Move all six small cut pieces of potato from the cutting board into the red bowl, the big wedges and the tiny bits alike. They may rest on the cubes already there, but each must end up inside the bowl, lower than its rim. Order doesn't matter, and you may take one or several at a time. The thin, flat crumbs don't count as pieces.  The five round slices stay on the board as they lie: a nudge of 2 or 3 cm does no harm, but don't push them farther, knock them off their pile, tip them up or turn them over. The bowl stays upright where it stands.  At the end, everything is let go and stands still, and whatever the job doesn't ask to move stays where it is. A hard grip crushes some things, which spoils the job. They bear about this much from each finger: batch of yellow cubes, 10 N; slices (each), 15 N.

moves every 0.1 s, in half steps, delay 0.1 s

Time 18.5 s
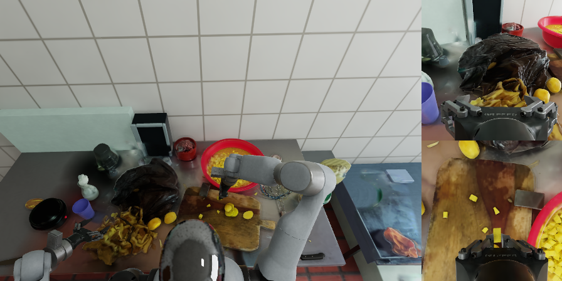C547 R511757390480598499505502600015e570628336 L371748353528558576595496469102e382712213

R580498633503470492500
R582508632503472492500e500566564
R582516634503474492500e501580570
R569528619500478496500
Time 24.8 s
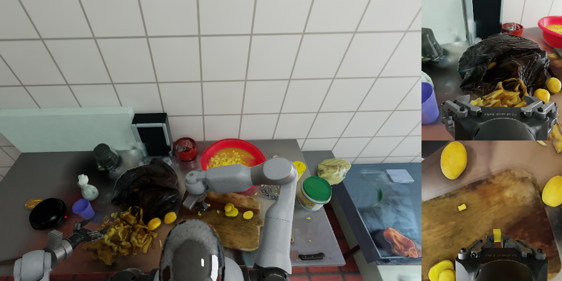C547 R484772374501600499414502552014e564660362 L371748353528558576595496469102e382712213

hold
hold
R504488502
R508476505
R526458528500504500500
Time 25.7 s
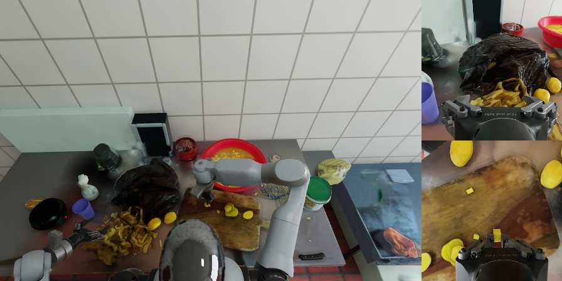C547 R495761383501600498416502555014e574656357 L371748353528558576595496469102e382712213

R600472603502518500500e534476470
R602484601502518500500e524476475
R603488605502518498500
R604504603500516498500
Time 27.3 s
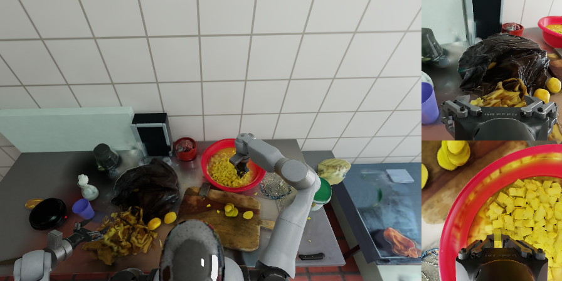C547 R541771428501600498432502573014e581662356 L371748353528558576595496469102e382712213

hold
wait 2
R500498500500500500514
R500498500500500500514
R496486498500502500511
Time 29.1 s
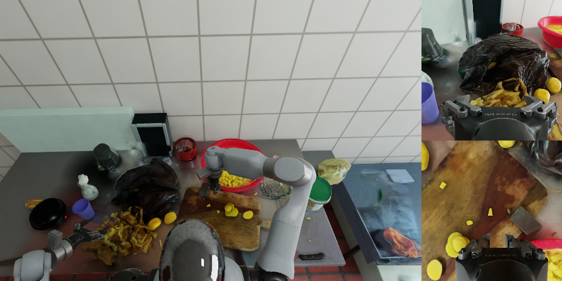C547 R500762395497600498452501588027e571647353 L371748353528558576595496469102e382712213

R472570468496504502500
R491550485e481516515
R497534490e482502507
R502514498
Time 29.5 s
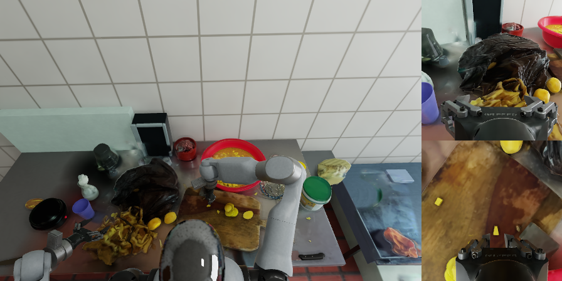C547 R495774389496600496455502589027e566652358 L371748353528558576595496469102e382712213

R502504498
hold
hold
R500512498500504500500
R500522498498508502500
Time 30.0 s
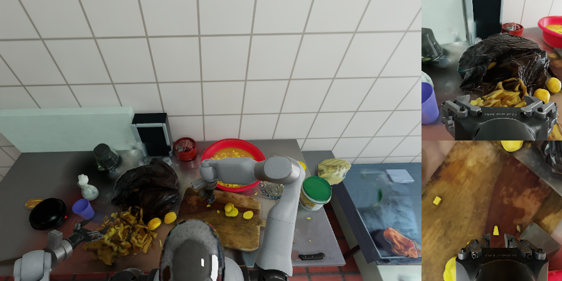C547 R495775390496600496455502589027e565653358 L371748353528558576595496469102e382712213

R502528496
R502528498
R502524502e490504505
R502522502e488500503
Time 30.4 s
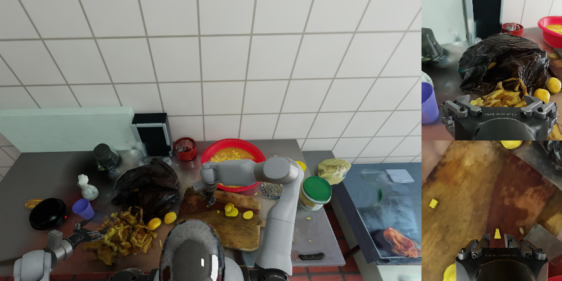C547 R495781389495600495458503591027e565655359 L371748353528558576595496469102e382712213

R502516500500500500489
R500510502500500500489
R500508500500500500486
R500504502502500500491
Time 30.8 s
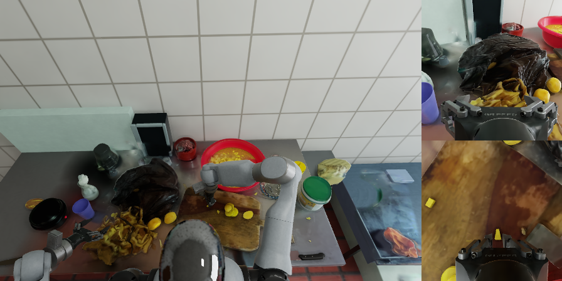C547 R495783389495600495458503591017e564656360 L371748353528558576595496469102e382712213

R500502500500500500495
R502500498
R502488500
R500478500
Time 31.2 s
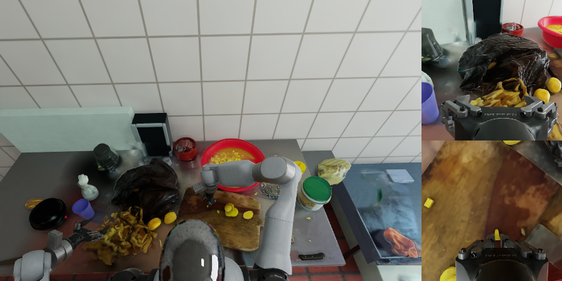C547 R495784389495600495458502591011e564655360 L371748353528558576595496469102e382712213

R500460502e497466484
R498446502e499460478
R502452504
R498464500
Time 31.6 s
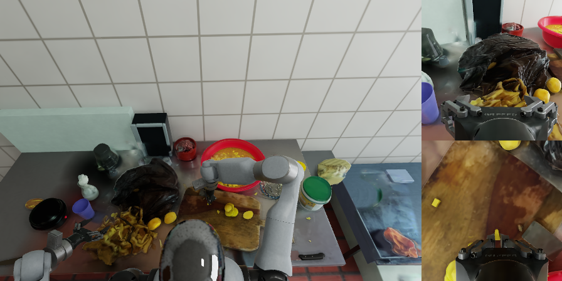C547 R496776389495600495458503591011e564651357 L371748353528558576595496469102e382712213

R498480498
R496490500
hold
hold
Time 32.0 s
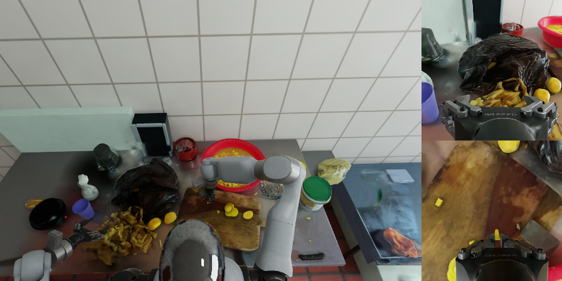C547 R495773389495600495458502591011e564648356 L371748353528558576595496469102e382712213

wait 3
R502482502
R504468504500498500500
R522440529
R541422551502498498500
R569430587506498498500
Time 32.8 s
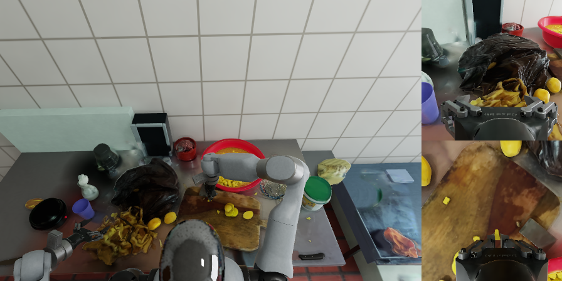C547 R498764391495600493456504590011e566645353 L371748353528558576595496469102e382712213

R586454602504496498500
R599482611504500496500
R597498612504500498500
R595520604502498498500
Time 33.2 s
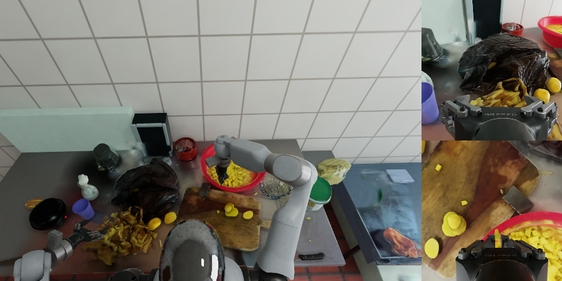C547 R514755410497600496452502588011e570644351 L371748353528558576595496469102e382712213

R596534602
R577546579500500498500
R560552562
R534544534
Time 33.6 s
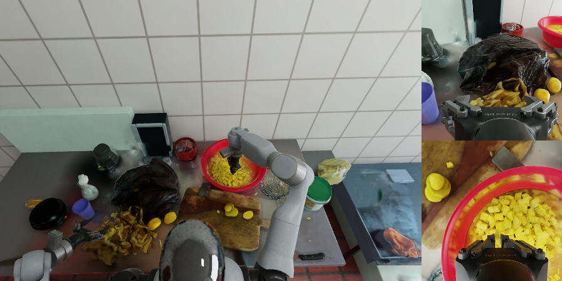C547 R530762428497600497451502587011e571653356 L371748353528558576595496469102e382712213

R519536517
R506518506
R504508502
R504504502
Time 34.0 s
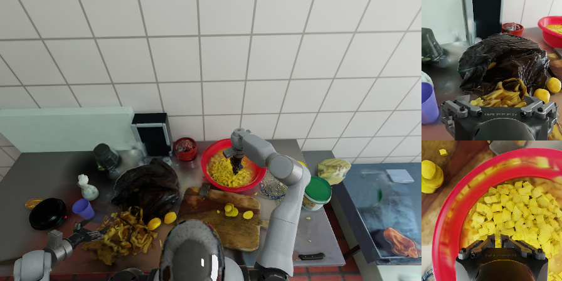C547 R533768431497600496451502587011e571658359 L371748353528558576595496469102e382712213

R504502502
R504502502
hold
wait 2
R500500500500500498514
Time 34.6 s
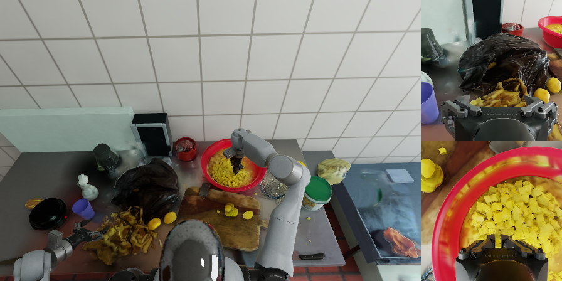C547 R534768431498600496451502587011e571658359 L371748353528558576595496469102e382712213

R500500500500500498514
R498486498500498500518
R500474496500500500511
R488452475500498500506
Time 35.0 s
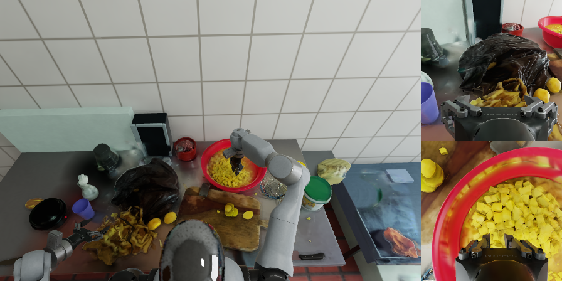C547 R534767431499600496451502587028e571656358 L371748353528558576595496469102e382712213

R475436452
R453442419502496500500
R445458394
R438484378498492500500
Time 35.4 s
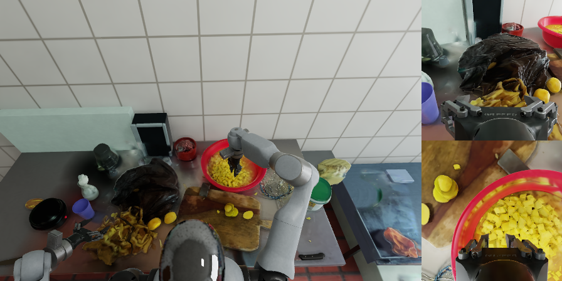C547 R529756420499600498450502587032e573647352 L371748353528558576595496469102e382712213

R440498378498492500500
R442518380498494500500
R443530382500494498500
R451552395498494498500
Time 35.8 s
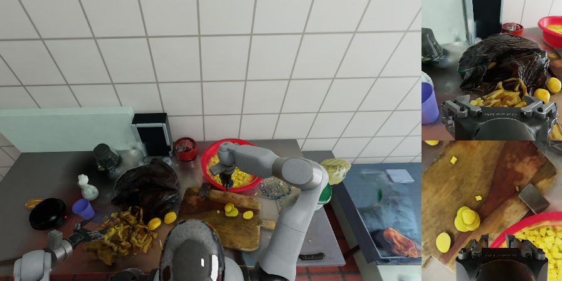C547 R517757397500600498448501585032e575640346 L371748353528558576595496469102e382712213

R456564405498492500500
R472568434
R483566455
R491546479
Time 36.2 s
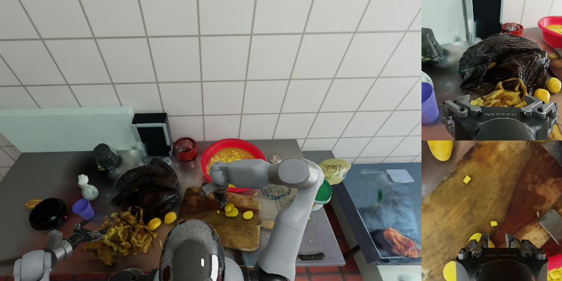C547 R509770382500600499445501584032e573642348 L371748353528558576595496469102e382712213

R497530488
R500514496
R500506498
hold
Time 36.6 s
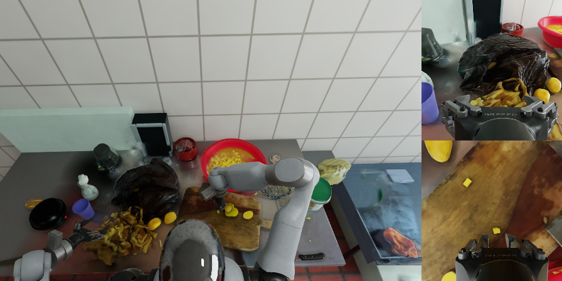C547 R508775380500600498445502583032e572645351 L371748353528558576595496469102e382712213

hold
R500510500500490498500
R500522500500482498500
R502528498500490500500
R502528500
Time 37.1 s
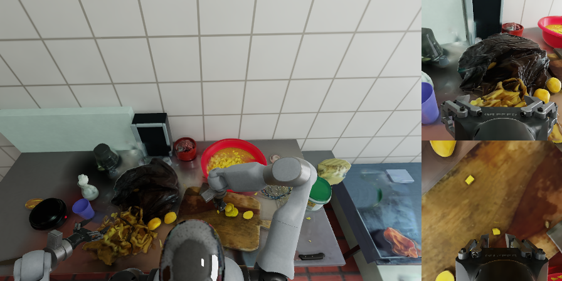C547 R508778380501600498439502579032e570646352 L371748353528558576595496469102e382712213

R502524498
R502522498
R500516500500500498489
R500512500500500498489
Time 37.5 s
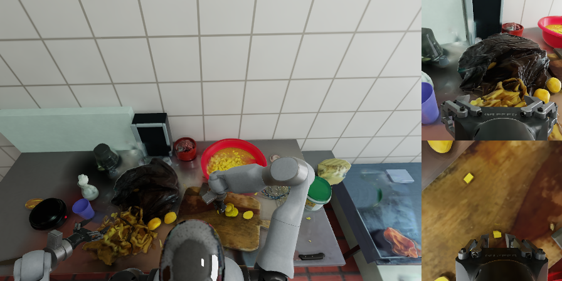C547 R508782380500600498439502579030e570648354 L371748353528558576595496469102e382712213

R500506502500500500484e508514505
R502504502500500500490e512512503
R498500500498500502494
R498496500
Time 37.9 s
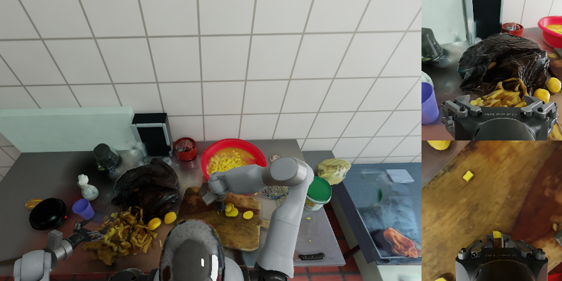C547 R509784380501600498439502579015e571650355 L371748353528558576595496469102e382712213

R498486500
R498474500
R498458502
R498448500
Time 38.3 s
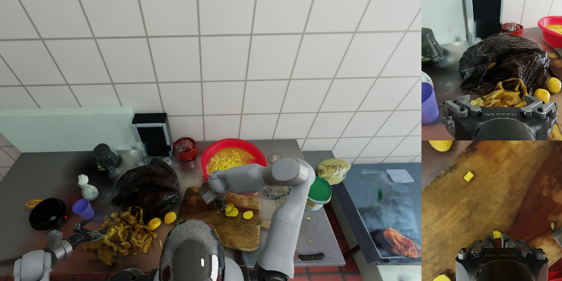C547 R509781380501600498439503579015e571649354 L371748353528558576595496469102e382712213

R496454500
R496462500
R498480498
R498492500
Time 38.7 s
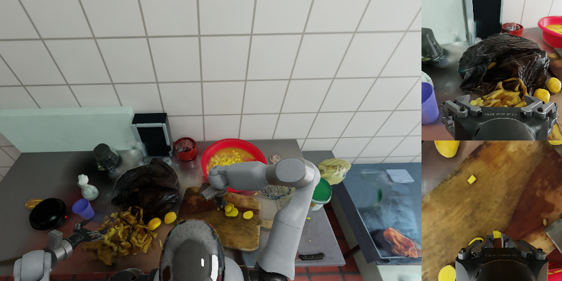C547 R509773381501600498439502579015e573645350 L371748353528558576595496469102e382712213

hold
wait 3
R500486500500502500500
R502472502
R510446529500508502500
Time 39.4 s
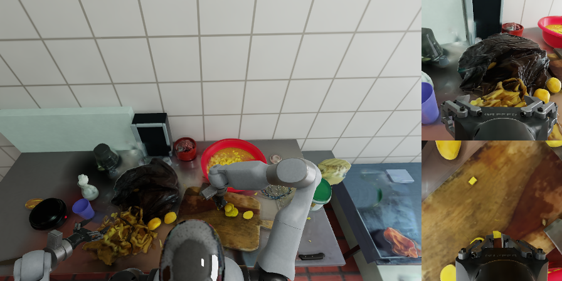C547 R509771380501600497439503579015e574643349 L371748353528558576595496469102e382712213

R519430549500512504500
R532434592502518506500
R543448613500520506500
R554470628500524506500
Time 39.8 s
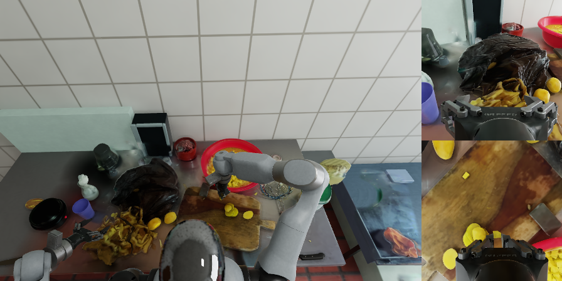C547 R513759391497600495445502584015e577642346 L371748353528558576595496469102e382712213

R558488630497524508500
R560504628497524508500
R560514630500526506500
R554528620498522504500
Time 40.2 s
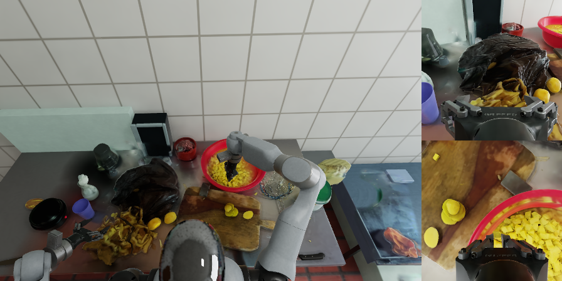C547 R524756416491599494459502591015e577649351 L371748353528558576595496469102e382712213

R549536611498518504500
R541544587500516504500
R532546566500514502500
R518538535498508502500
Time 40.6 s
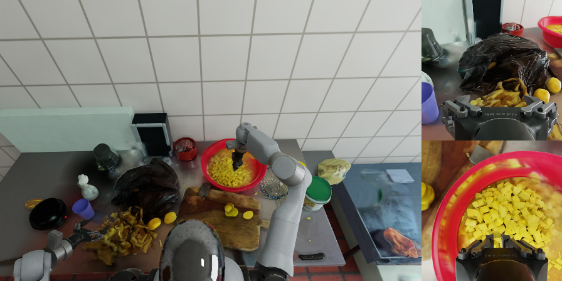C547 R533763436487599494470502595015e573661359 L371748353528558576595496469102e382712213

R507530516
R504514504
R502504502
hold
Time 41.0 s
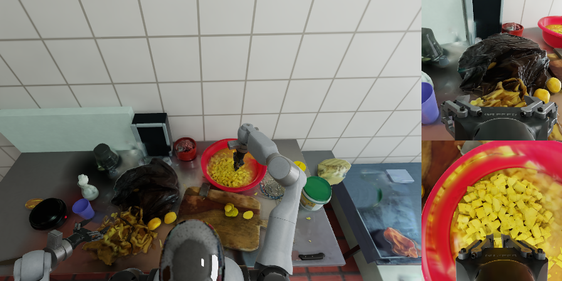C547 R534768438486599493472503596015e571666362 L371748353528558576595496469102e382712213

hold
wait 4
R500500502500502500514
R500500500500502500514
R498490496500502500510
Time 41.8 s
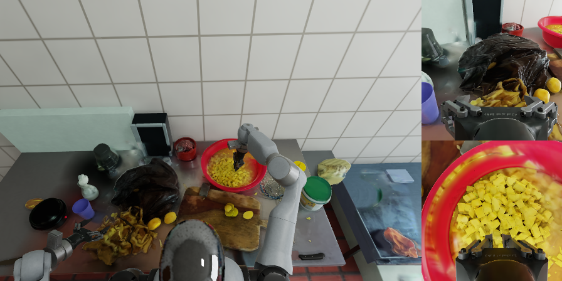C547 R534768439486599494473502596022e571666362 L371748353528558576595496469102e382712213

R496478494
R486460471500504502500
R477450446500508502500
R460454409500510504500
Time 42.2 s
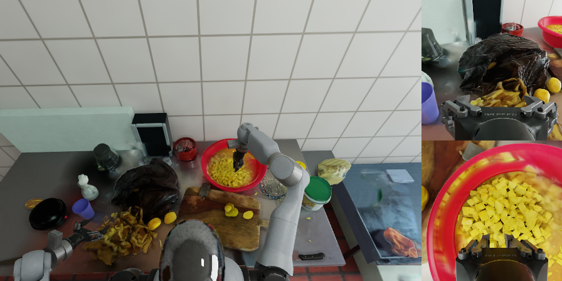C547 R533763435486599494476502597028e574661359 L371748353528558576595496469102e382712213

R443464382500510504500
R437480362498510506500
R433490355498512506500
R437500354498512506500e534454446
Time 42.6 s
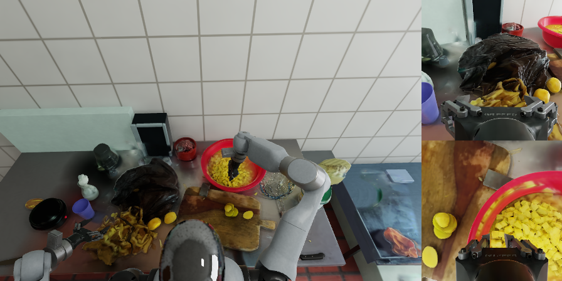C547 R522757413482598497487501599028e583650348 L371748353528558576595496469102e382712213

R435504354498512506500e519454451
R445514356498514504500
R445522354498514504500
R443528356498512504500e503482482
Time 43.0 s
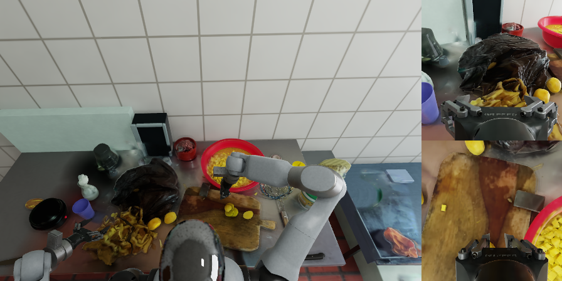C547 R510759386478597499500501600028e589643340 L371748353528558576595496469102e382712213

R443532360498508504500e480474493
R458542381498506500500
R465546396498506502500
R473546422498504502500e453486519
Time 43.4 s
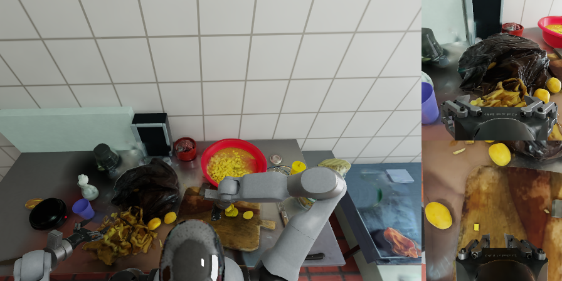C547 R499766362474597501509501600028e587641340 L371748353528558576595496469102e382712213

R480546441498502502500e437474518
R498538474
R503528484
R501514492e470484502
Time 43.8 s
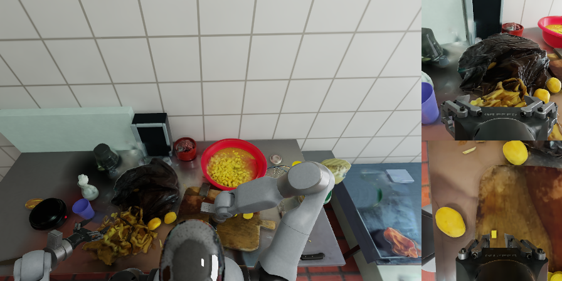C547 R495774353473596502511501599028e579639343 L371748353528558576595496469102e382712213

R500504496e474478494
R504500500
hold
hold
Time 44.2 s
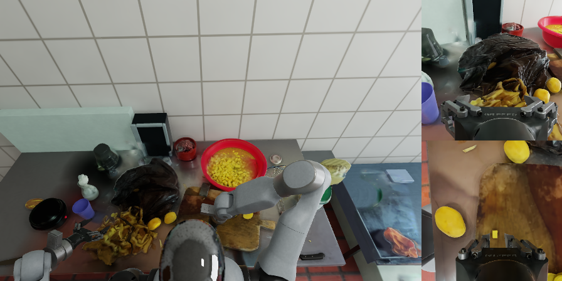C547 R495776352473596501511502599028e575638344 L371748353528558576595496469102e382712213

hold
R500510496498502500500
R498520494
R500526496e465494512
R500526498e461492510
R504524502
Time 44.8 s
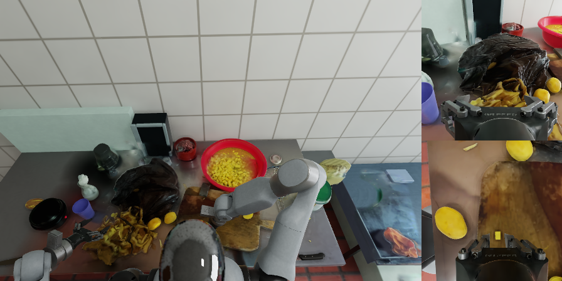C547 R494779351473596500511503599028e572638346 L371748353528558576595496469102e382712213

R502522502
R500518500500500500489
R500512500502500500489
R500506502502500500485
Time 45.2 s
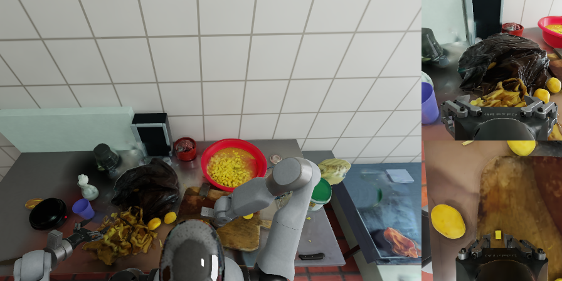C547 R494783351473596501512503599022e569639348 L371748353528558576595496469102e382712213

R500504500500500500490
R500502500500500500494
hold
R500490498
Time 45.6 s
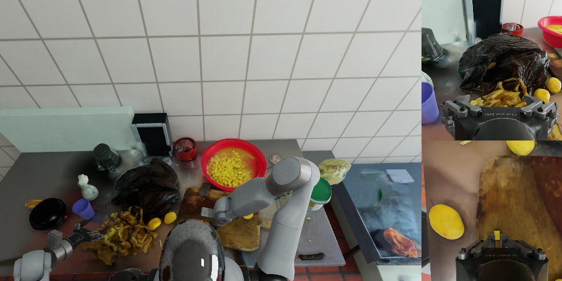C547 R494783351473596501512502599010e569639348 L371748353528558576595496469102e382712213

R500478500
R500460500
R498448502
R496452502
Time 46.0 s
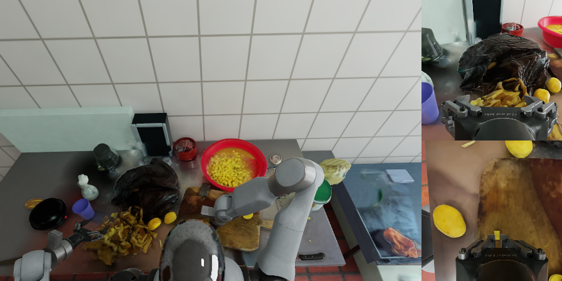C547 R495778351474596501512502599010e570636345 L371748353528558576595496469102e382712213

R496462502e492462465
R498480500e485474477
R502494502
hold
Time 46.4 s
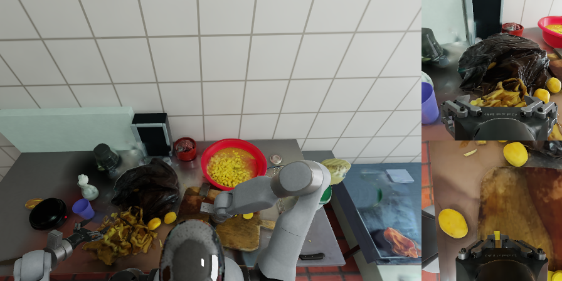C547 R494772352473596502512502599010e571631339 L371748353528558576595496469102e382712213

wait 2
R505494508
R513490521
R527478554
R537468577e512480469
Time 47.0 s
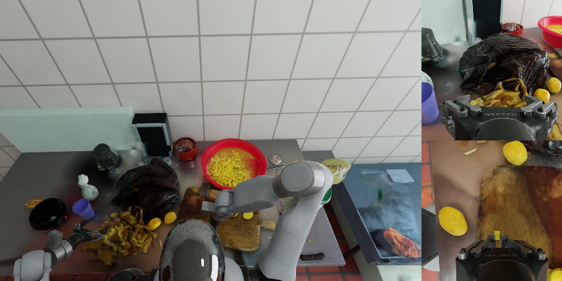C547 R496771353473596500511503599010e572630337 L371748353528558576595496469102e382712213

R551458606e510476467
R562454622
R565454634
R565456634
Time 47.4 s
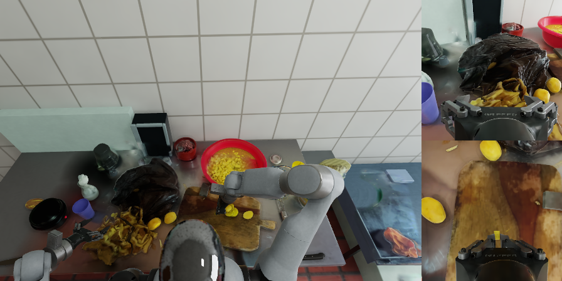C547 R507763372473596499510504599010e575627333 L371748353528558576595496469102e382712213

R567462635e497508512
R567470635e494516526
R571482635
R571490635
